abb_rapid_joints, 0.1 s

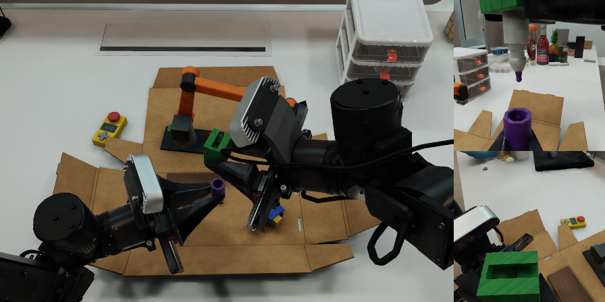R joints 32 81 64 -6 -34 -16, 316 1 253, 36 87 -35, 92 -38 0, 30. L joints -27 104 32 81 42 -4, 314 14 166, 36 -93 10, -93 -36 1, 17. Camera 11 -7 698, 58 0 -82, 0 -100 0
T_ROB_R: MoveAbsJ [31.8,80.9,63.7,-6.3,-33.6,-15.6], vmax, fine, tool0;
T_ROB_R: g_MoveTo 29.9;
T_ROB_L: MoveAbsJ [-26.8,103.5,31.7,80.5,41.7,-4.5], vmax, fine, tool0;
T_ROB_L: g_MoveTo 17.0;

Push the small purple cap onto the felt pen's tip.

T_ROB_R: MoveAbsJ [31.9,81.0,63.4,-5.9,-33.5,-15.6], vmax, fine, tool0;
T_ROB_R: g_MoveTo 14.1;
T_ROB_L: MoveAbsJ [-27.0,102.9,31.9,80.4,41.5,-4.2], vmax, fine, tool0;
T_ROB_L: g_MoveTo 3.6;
